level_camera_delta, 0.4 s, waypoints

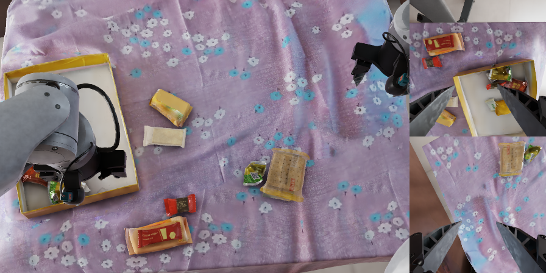R 315 668 370, 0 100 0, -95 0 32, 65. L -198 710 219, 0 100 2, -100 0 -6, 81. Camera 825, 0 93 38, 100 0 0

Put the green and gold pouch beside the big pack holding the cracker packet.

R500500500500500500499 L431501494498491502501
